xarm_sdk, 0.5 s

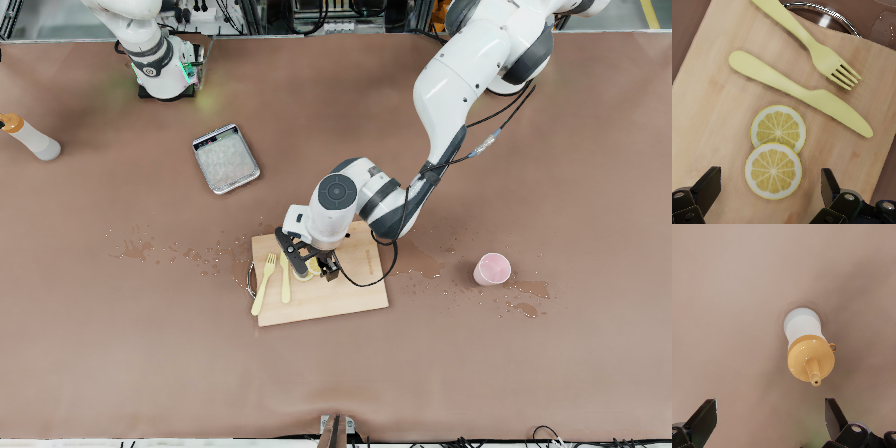R 265 -834 224, -11 18 -98, -80 -59 -2, 85. L 600 -48 60, 10 -17 -98, -86 -52 0, 80. Camera 861 26 1043, -34 -2 -94, 0 100 -2
right.set_servo_cartesian([265.0, -834.0, 223.7, -178.5, 12.1, -53.2])
right.set_gripper_position(850)
left.set_servo_cartesian([599.5, -47.7, 60.4, 180.0, -11.7, -58.9])
left.set_gripper_position(798)

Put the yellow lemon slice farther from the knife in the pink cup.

right.set_servo_cartesian([254.6, -877.9, 227.2, -179.7, 12.8, -53.5])
left.set_servo_cartesian([599.7, -48.0, 60.4, 180.0, -11.9, -58.9])
left.set_gripper_position(801)
